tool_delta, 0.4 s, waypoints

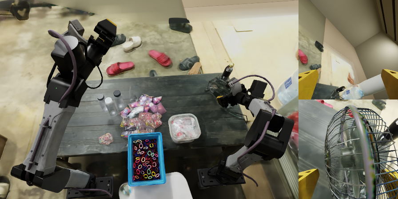R 406 828 538, -30 64 71, 86 -15 50, 93. L -151 396 499, 32 0 95, 53 -83 -18, 93. Camera 935, -2 85 52, 100 2 0

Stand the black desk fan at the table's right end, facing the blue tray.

R501499434499501500501 L500500500500500500501
